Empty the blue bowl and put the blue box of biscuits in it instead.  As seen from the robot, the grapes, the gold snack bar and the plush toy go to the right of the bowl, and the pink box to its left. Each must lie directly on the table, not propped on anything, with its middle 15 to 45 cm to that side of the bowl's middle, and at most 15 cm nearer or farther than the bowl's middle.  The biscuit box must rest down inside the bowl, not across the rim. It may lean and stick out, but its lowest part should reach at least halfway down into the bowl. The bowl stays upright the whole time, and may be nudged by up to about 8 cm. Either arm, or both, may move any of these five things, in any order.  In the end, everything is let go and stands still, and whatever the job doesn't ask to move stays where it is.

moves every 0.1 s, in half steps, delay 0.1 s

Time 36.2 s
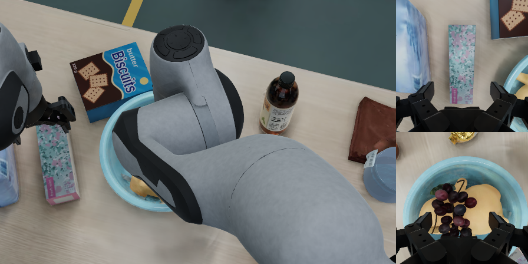C566 R490729348500600500454500411085e530610250 L425727349500600501596500526085e420596253

R485502521500492500500
R493500512
R491502511499496498500
R491502511
R489502513499496498500
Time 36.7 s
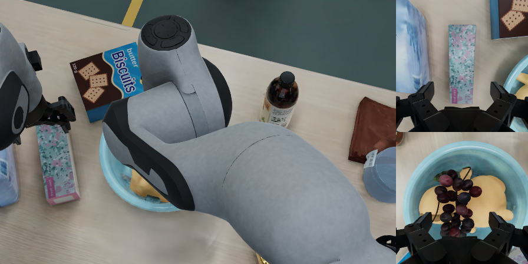C566 R487729352499600500458499409085e529613254 L425727349500600501596500526085e420596253

R491502511499496498500
R492502510502496499500
R491502513502496499500
R492502508
R495502505
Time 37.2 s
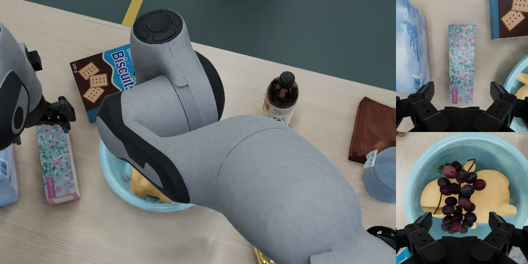C566 R484730355499600500461500408085e528615256 L425727349500600501596500526085e420596253

hold
hold
hold
hold
hold
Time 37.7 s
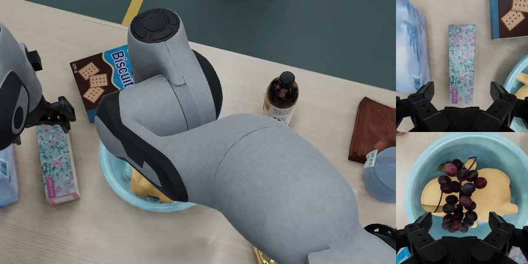C566 R484730355500600500461500408085e528616257 L425727349500600501596500526085e420596253

hold
R501506502
R501512502
R499516502500502500500
R499514504
R499512504500502500500
R499512504500504500500
R497514505
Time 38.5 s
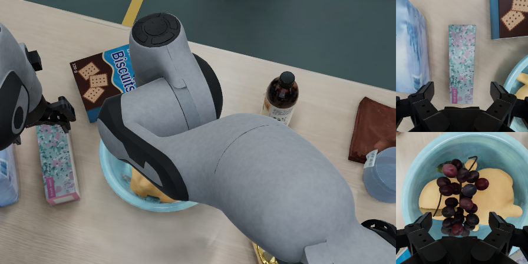C566 R484733355500600499459499409085e528617258 L425727349500600501596500526085e420596253

R497512505
R499512504502502499500
R499514502
R498516501
R498514501
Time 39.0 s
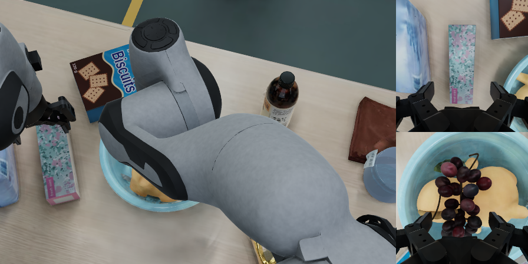C566 R484737355500600500458500409085e527619260 L425727349500600501596500526085e420596253

R501512504
R499514502
R499516502
R499514502
R499512502
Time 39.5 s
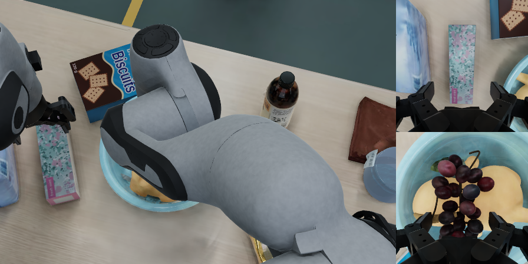C566 R484741355500600500458500409085e527620261 L425727349500600501596500526085e420596253

R499512502
R499514502
R501514502
R499508502
hold
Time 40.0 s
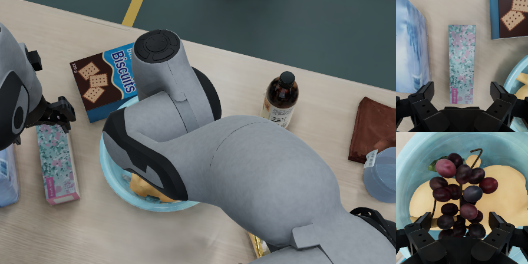C566 R484744355500600500458500409085e527621262 L425727349500600501596500526085e420596253

hold
hold
hold
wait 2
R500500500500502500460
R500500500500502500460
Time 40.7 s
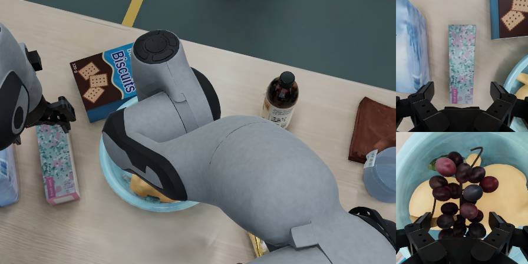C566 R484744356500600500457500410081e527622262 L425727349500600501596500526085e420596253

R500500500500500500460
R500500500500500500460
R501500498498500501460
R501500498498500501460
R499500498498500501460
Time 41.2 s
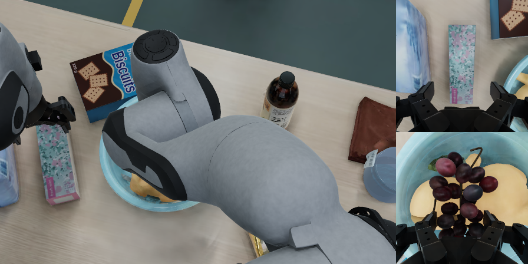C566 R484743356500600500457500410067e527622262 L425727349500600501596500526085e420596253

hold
hold
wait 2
R500480500
R500460500
R499432498
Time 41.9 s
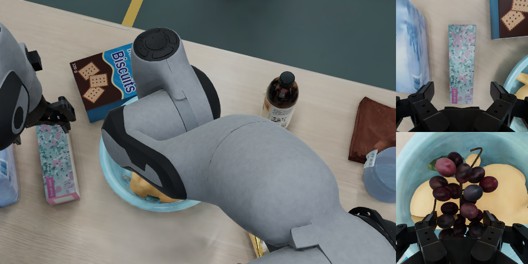C566 R484740356500600500457500410067e527620261 L425727349500600501596500526085e420596253

R501422496
R501436498
R502454499
R502482499
R501494498
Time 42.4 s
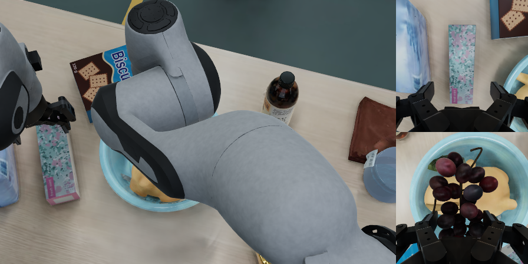C566 R484726356500600500457500410067e528615256 L425727349500600501596500526085e420596253

hold
hold
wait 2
R517500487502492501490
R535502476502484501490
R555504464500480500490
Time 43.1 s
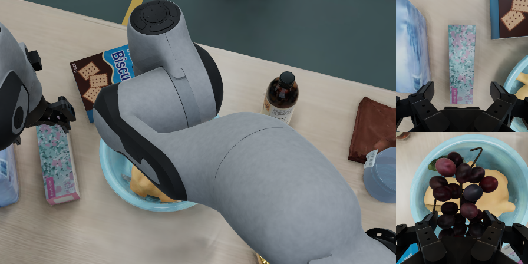C566 R487726353500600500463500407067e529613253 L425727349500600501596500526085e420596253

R558504462500476500490
R547504467501478502490
R548504464501480502490
R553504465500476500490
R553504467502478499490
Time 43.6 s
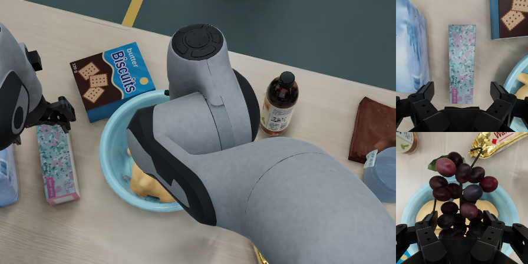C566 R502727344500600499484499401067e533607245 L425727349500600501596500526085e420596253

R557504472502478501490
R559504474501474502490
R555504481500478500490
R557502487500478500490
R558504491500474500490
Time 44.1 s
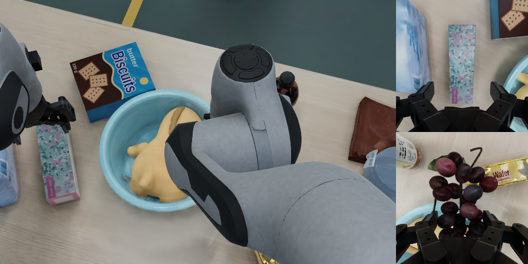C566 R517728338500600500506500400067e537604239 L425727349500600501596500526085e420596253

R561504494501478502490
R561504502501480502490
R558504507500476500490
R560502509500478500490
R563504512500478500490
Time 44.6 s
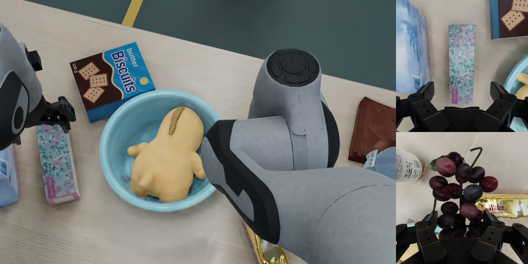C566 R535729338500600499530500404067e541604239 L425727349500600501596500526085e420596253

R562506516500476500490
R562506516500478500490
R562518516500474500490
R560528515500470500490
R539524512502480499490
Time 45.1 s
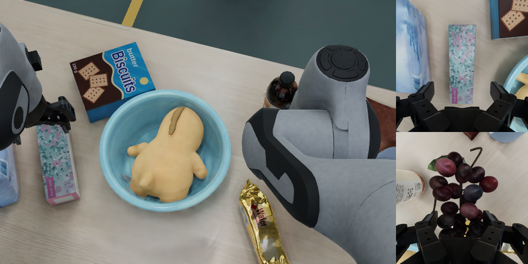C566 R550732341499600499550500414067e546606242 L425727349500600501596500526085e420596253

R521538509502480499490
R507554504499474498490
R507556504500480500490
R510554508502484499490
R506540507502484499490
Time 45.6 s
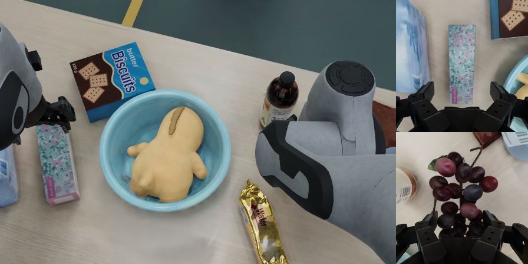C566 R554745342499600500565500424067e550611249 L425727349500600501596500526085e420596253

R499544502499488498490
R501540504500490500490
R503524505499494498490
R503518503
R501518504
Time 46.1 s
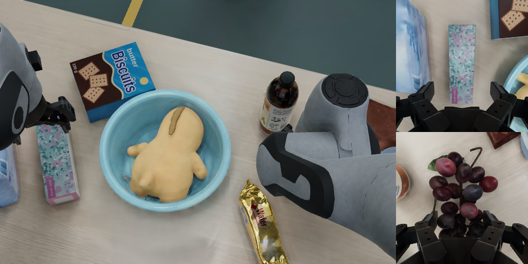C566 R553753342499600499571500429067e552615253 L425727349500600501596500526085e420596253

R501518502
R503516503
R503514503
R501516504
R501514504
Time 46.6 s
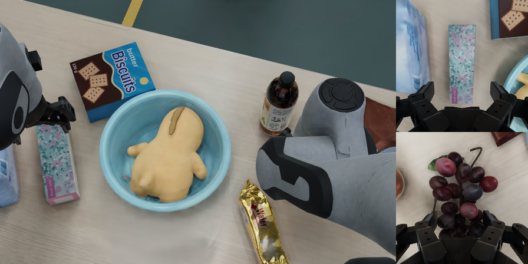C566 R553757342499600499571500429067e553617255 L425727349500600501596500526085e420596253

R501508504502500499518
R501504504502500499518
R501502502500500500518
R502502499500500500512
hold
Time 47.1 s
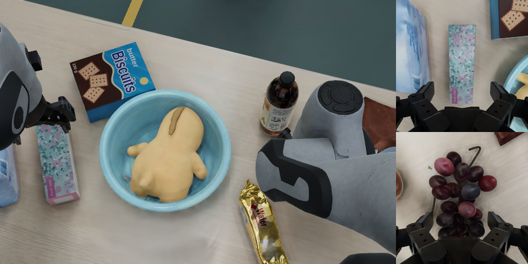C566 R553758342499600500571500429085e553617255 L425727349500600501596500526085e420596253

hold
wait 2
R501474502
R501446502
R499406498499494498500
R498388494498488499500
